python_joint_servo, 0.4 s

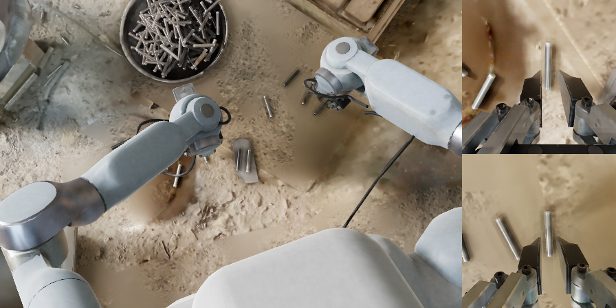R joints -41 48 -22 77 138 3 65, 382 -299 33, 0 0 -100, -91 -41 0, 16. L joints 15 -75 66 -70 -132 20 -60, 375 2 32, 0 0 -100, 2 -100 0, 16. Camera 106 32 1438, 17 -6 -98, -34 -94 0
right.servo_j([-0.708, 0.839, -0.386, 1.344, 2.403, 0.053, 1.127])
right.gripper.move(0.016)
left.servo_j([0.264, -1.308, 1.148, -1.213, -2.307, 0.345, -1.051])
left.gripper.move(0.016)

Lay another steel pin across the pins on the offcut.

left.servo_j([0.283, -1.334, 1.163, -1.147, -2.283, 0.351, -1.005])
